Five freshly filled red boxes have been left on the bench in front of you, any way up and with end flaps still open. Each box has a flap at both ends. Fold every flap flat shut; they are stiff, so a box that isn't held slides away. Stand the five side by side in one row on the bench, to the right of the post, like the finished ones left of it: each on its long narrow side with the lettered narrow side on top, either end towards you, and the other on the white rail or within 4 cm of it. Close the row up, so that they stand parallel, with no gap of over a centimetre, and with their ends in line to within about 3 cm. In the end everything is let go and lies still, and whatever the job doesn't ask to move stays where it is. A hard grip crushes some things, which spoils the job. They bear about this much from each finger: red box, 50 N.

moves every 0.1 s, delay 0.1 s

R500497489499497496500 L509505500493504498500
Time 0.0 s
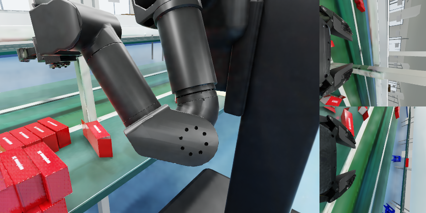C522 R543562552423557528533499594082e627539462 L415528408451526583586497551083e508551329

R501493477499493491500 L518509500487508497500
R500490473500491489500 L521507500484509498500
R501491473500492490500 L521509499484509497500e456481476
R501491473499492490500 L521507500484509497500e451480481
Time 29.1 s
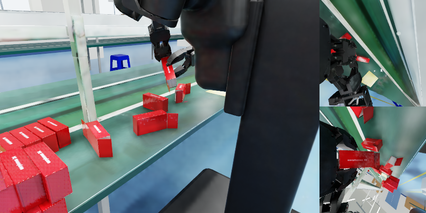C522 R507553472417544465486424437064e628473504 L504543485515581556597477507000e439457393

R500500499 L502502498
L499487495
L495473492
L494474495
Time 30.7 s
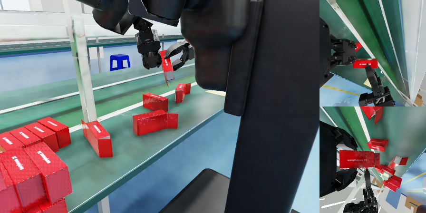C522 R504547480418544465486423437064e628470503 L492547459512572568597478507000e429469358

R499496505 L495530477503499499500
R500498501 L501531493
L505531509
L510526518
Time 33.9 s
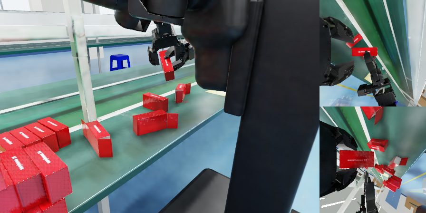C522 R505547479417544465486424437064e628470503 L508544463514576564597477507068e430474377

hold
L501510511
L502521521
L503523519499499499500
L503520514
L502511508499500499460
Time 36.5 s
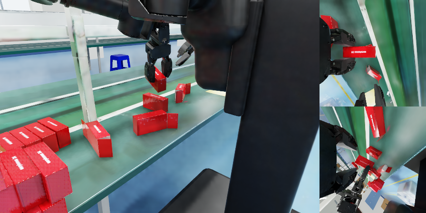C522 R518546485434560455501441420068e629461499 L497561458501594534586482547040e431479385

R500503509512486497500 L484511486487487498490
R501504509513486497500 L484511486487487498490
R501504508513485497500 L483511486487487498490
R502505507512485496500 L486513488487487498490
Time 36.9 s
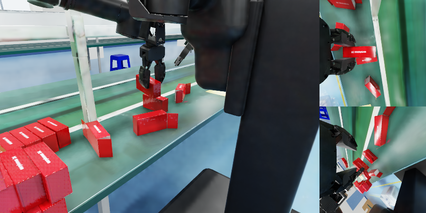C522 R520549488448572454517455412068e626469504 L491566451499599515575491565040e431481385

R501504508512486496500 L487514490487487498490
R501504507512486497500 L492522493492493498490e500520501
R501504506511485497500 L494530495498498499490e500524497
R501504505511485496500 L499534495
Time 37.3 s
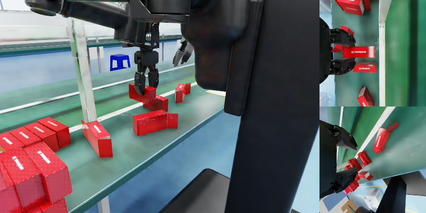C522 R521552491463582457534469411068e621480510 L487573448500600502566499575040e432485386

R500503505512485497500 L500534497
R501503504512485497500 L500526499
R503505503511485496500 L500518499
R503506503511485496500 L500509500
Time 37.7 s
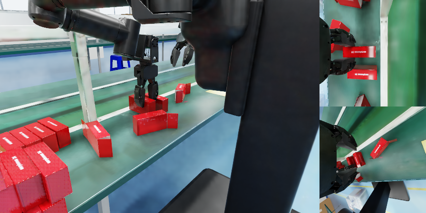C522 R522554494476591466551482416068e613491514 L486585447501600501566499575040e432492386

R504507503511485496500 L500505500
R504508502511485495500 L500503501500500500515
R504508502511485495500 L500502501500500500515
R504508502511485495500e488491506 L500487500500500500513e499499497
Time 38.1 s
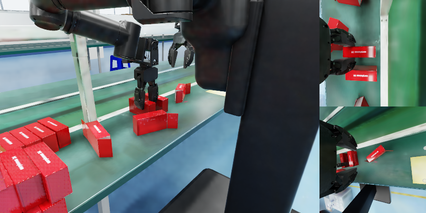C522 R523557496488597479568492427068e607494516 L486587447501600501566499575044e432493386

R505508503511485495500e489488506 L499472500500499500506e497492494
R505506506512484496500 L500464502
R505507504511484495500 L499463503
R505508503511485495500 L500464509507503499460
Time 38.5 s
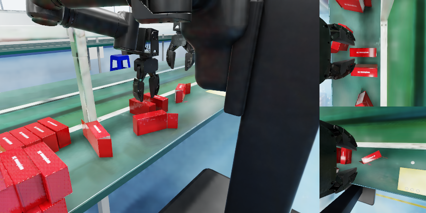C522 R524560498497600494582499443068e602490519 L487576446501600500565499576053e431490384

R504507506512485495500 L502465515514507497460
R504505508512486496500 L501469515515507497460
R504504507510489496500 L500474512513505498473
R503503506508491497500 L501479509510505498486
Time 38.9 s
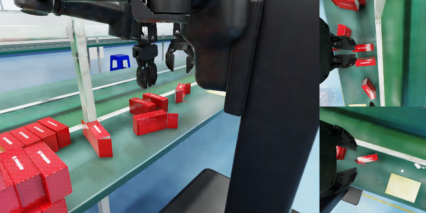C522 R526563500503599510592501461068e596480521 L487564451505598517571485569009e429485378

R502502504504495499500 L500487505506503499500
R502501503503496499500 L500489505505502499500
R501501503504496499500e488483500 L501489505505502499500e499504492
R500501502504495499500e486481499 L500489505505502499500e499505492
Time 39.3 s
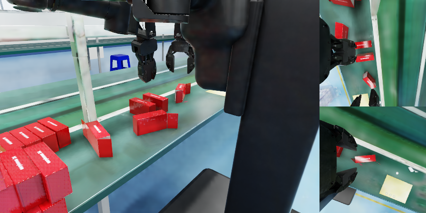C522 R527564501504599516595501469068e592474521 L488558454508596526573477564000e429483373

R500500504504496499500 L501492503504502499500
R500501503503497499500 L501493503503502499500
R500501502503498499500 L501494503503502499500
R500501502502498500500e490484498 L500494503503501499500
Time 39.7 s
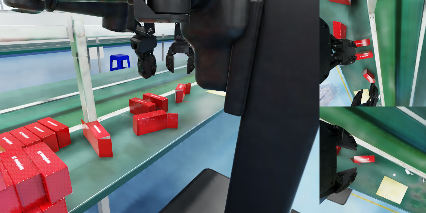C522 R527564502505598521597501474068e587468521 L488555455510595531574473561000e428484370

R500501502502497500500e490481497 L500493503503501500500
R499498504503497500500 L501493503503502500500e500506496
L500496502e500506497
hold
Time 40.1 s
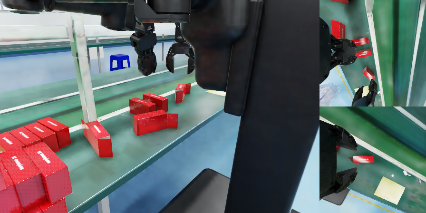C522 R527565502505597524597501477068e584464520 L488553456511593534575470558000e428485369

hold
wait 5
R501513504 L501497502502501499500
R501526508 L502494505504501499500
R505534508e482503501 L501492506504501500500
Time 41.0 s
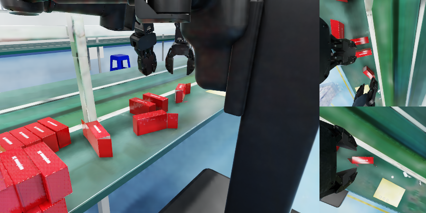C522 R526568504503597525598502478068e583464520 L488552457512593536576468557000e428485368

R505534508500502498500e478500500 L503492505504502499500
R504531510 L503492506504502499500
R504532509 L502492506504502500500
R505526506e485503500 L502492506505503500500
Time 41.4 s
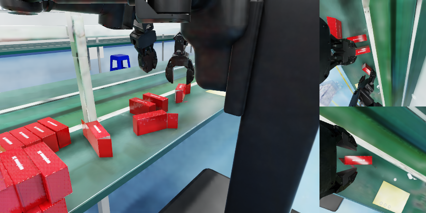C522 R527581507504597525597501477068e576467521 L489549460514590541576464554000e428485367

R504519504e485497498 L502492506505502499500e500504496
R501508505501500500460 L502492505504502499500e500505496
R501504503500500500460 L503492505504502499500
R502502500500500499460 L502492506504502499500
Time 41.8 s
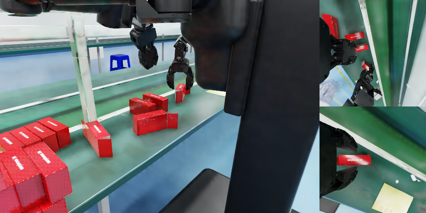C522 R528587508505597525597501477052e572467521 L490546462516587546578460549000e428486366

R501501501500500500460e495495498 L502493505504502499500
R500500500500501500461e495494498 L501493506504502499500
R500500501500500500460 L501493506504502499500
R500492501500500500460 L501493506504502500500
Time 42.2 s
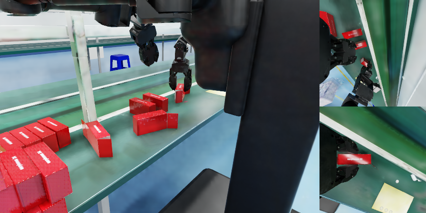C522 R528587508505597525597501477040e572466521 L491543465519584551578456544000e428486364

R501484500 L502493506504501500500
R499473498499502501490 L502493505504501499500
R498466496498504501490 L502493505504502499500
R496472497499503502490 L501495503503502500500
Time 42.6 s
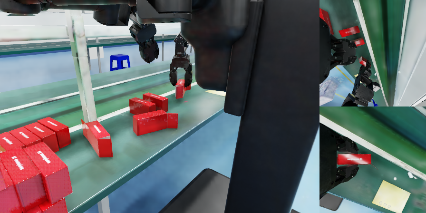C522 R529580508506597524597500475040e576462520 L492540467521581555579452539000e428486364

R494481496496508505490e516490497 L501495504503501500500
R498486493493515506490e522499499 L502493505504501499500
R492486495493517507490 L503493505504502499500
R492486494493517507490 L502493505504502499500
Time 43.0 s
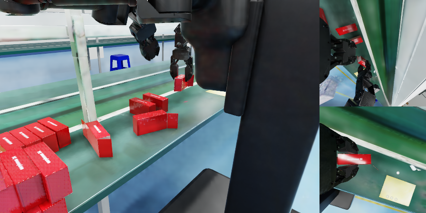C522 R528572505504599515592502460040e584460519 L492538469523578559579450535000e428486363

R492487493493516508490 L502493506504502499500
R493487493493516508490 L501493506504502499500
R493487493493517507490 L502493506504502499500
R492487493493517507490 L501493506504502499500
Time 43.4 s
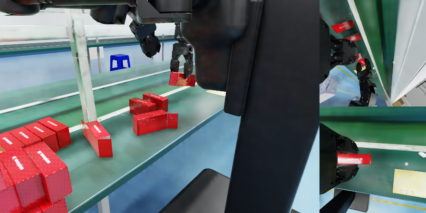C522 R527568502498600504579504438040e594465519 L493535472527573562579447529000e428486362

R492487493493517507490 L501493505504502499500
R493487493493517507490 L501493506504501500500
R493486494493516507490 L501493506504501500500
R493486494493516507490e515501495 L503492506505502499500
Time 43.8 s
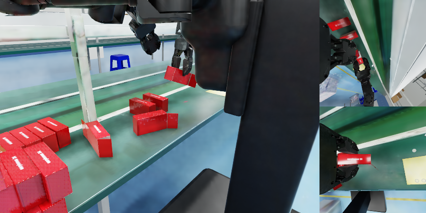C522 R525563499489599494560502420040e601469518 L494532474529569566579444524000e428486362

R493487494493517507490e514501495 L502492506504502499500
R493487495493517507490 L501493505504502499500
R493487494493517506490 L502492506504502499500
R493485494493517506490 L502493506504502499500
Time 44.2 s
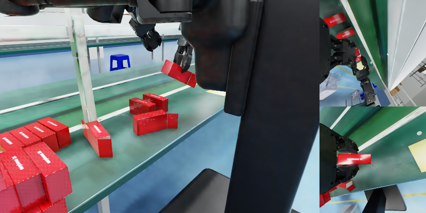C522 R524558495478597487539497408040e608472516 L495529477532565569579442518000e428487362

R493485495493517507490 L502493506504502499500
R493486495493518507490 L502494505504502499500
R493486494493517507490 L502493506504502499500
R494486494493517506490 L501493506504502500500
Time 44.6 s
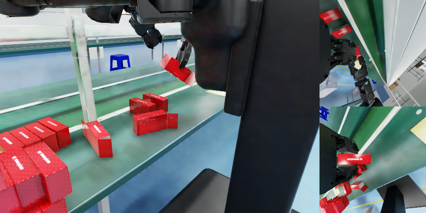C522 R522553492466593484516488402040e616477513 L496526479535560572579439512000e428487362

R494486493493517506490 L502493506504502500500
R494487493493517506490 L503493506504502499500
R495487492492517506490 L503493506504502499500
R495487491492517506490 L502493506504502499500
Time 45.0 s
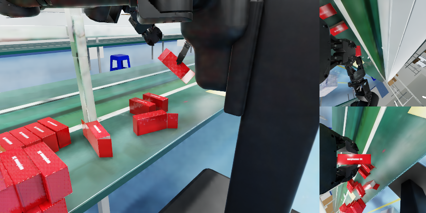C522 R520548490454587484492478403040e624485507 L496523482538555575578438506000e428487362

R495487491492517506490 L503493506505502499500
R496487491492516506490 L502493506504501499500
R496487491492516506490 L502493506504501499500
R496487490492517506490 L502491506505502499500
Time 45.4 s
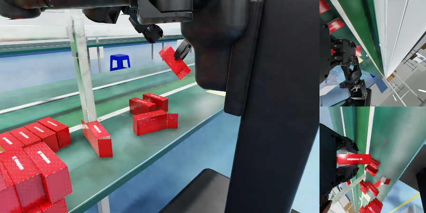C522 R518544487443581487472466410040e632494499 L497520484540550577577437500000e428488362

R498492493496510503490 L502495504
R500497496 L500499501
R500498499
R500498499
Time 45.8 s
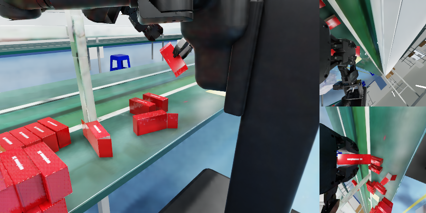C522 R518541485438578490463460416040e636498494 L497518485542547578577436497000e428488362

R500498498
R500498498
hold
hold
hold
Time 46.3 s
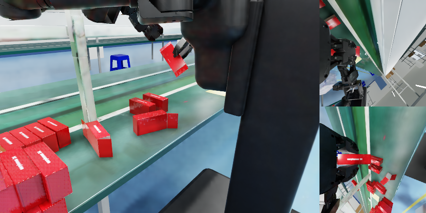C522 R518541485438578490463460416040e636498494 L497518485542547578577436497000e428489363

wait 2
R501500499 L507507511
L513515522
R502500498 L517519525
R503501498 L516520525
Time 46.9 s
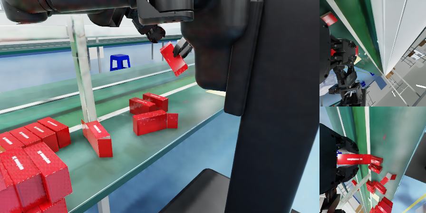C522 R518541484438578490463460416040e636498494 L501521491542546578577436497000e429491369

R503501498 L519523516
R503501498 L522526507
R502500499 L517520500
R500498499 L512512497
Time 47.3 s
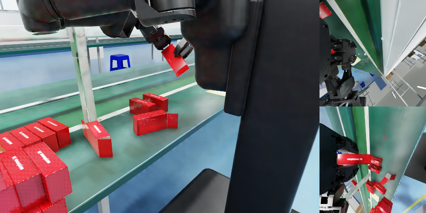C522 R519541484438578491463460416040e636499493 L507530497541546578577436497000e430496377

R500500499 L502502500
R501501499 L499498501
L492489492
L484480485
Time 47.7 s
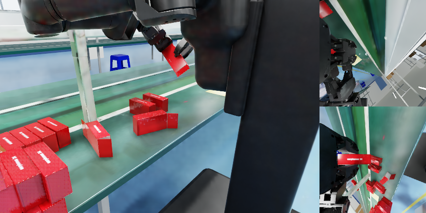C522 R519541483438578490463460416040e637499493 L508531496542547578577436497000e430496377

L481476479
L483478476
L491487472
L496494470502499501500e499493466
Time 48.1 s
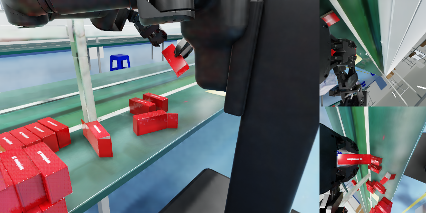C522 R519541483438578490463460416040e637499493 L501523487542547578577436497000e429492366

R496496504 L507508472503498500500
R493492507 L513517477505497500500
R490488511 L520525477504497499500
R490487512 L520525478504496498500
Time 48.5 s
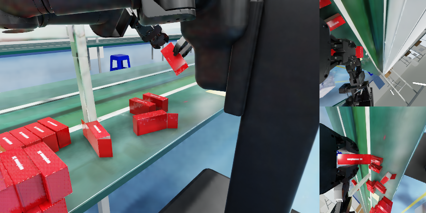C522 R518539485439578490463460416040e635497495 L504526477538542582578437496000e429495355

R490486513 L521525479504496498500
R489486513 L521526479503496498500
R491489511 L522527480503496498500
R493491509 L522527481503497499500
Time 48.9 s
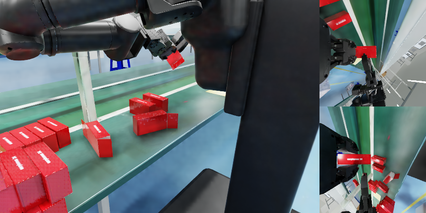C522 R514534489438578490463460416040e632493500 L511536470533535587578437496000e433506350

R496495506 L522525496
R498498504 L521523511500499498500
L516518524
L514515527
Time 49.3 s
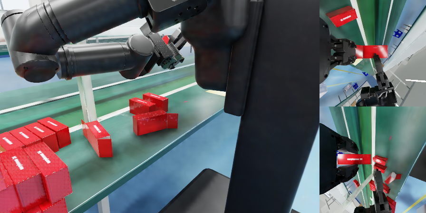C522 R513532491438578490463460416040e630491502 L519545470531533589577437496000e437517354

L506504533
L500497535
R500500499 L496493526
R501501497 L495493515
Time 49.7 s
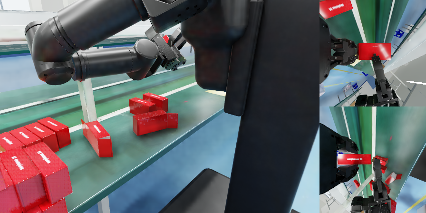C522 R512532491438578490463460416040e630491502 L521547483532533589577436497000e438522367

R501501499 L497497505
R500500501 L499500500
L499500488
L498499480
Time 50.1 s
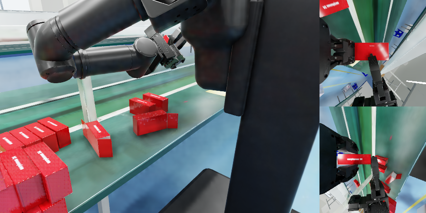C522 R512532491438578490463460416040e630491502 L521547483531533589577437496000e438521368

L499499480
L498497485
L498496488
L497496490
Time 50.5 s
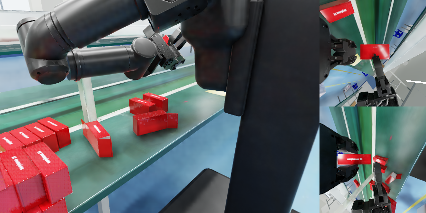C522 R512532491438578490463460416040e630491502 L520546476531533589577436497000e437520361

L498496492
L498497494
L499497494
L498497495
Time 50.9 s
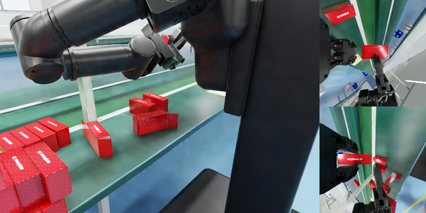C522 R512532491438578490463460416040e630491502 L519545473531533589577436497000e437519357

L499497495
L498497495
L499498496
hold
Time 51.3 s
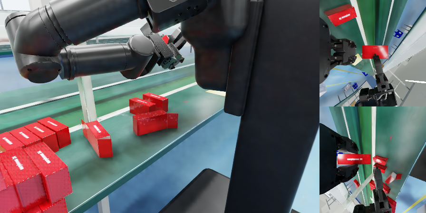C522 R512532491438578490463460416040e630491502 L518544471531533589577436497000e436518355

hold
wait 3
R504511503499501493490 L499498496
R507522506498502485490 L497496491
R508527507497503482490 L494501486497506505540
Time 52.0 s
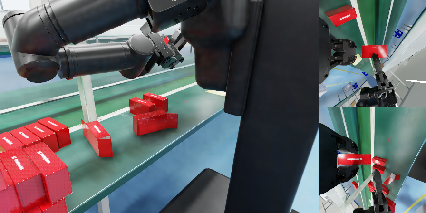C522 R513535492444582490460462417040e628488504 L518544470531533589577436497000e436516353

R509527508497503482490 L491507483494511510540
R509527508497503482490 L485505484494512513540
R509527508498503482490 L485504484495512513540
R509528508498503482490 L485504484495512513531
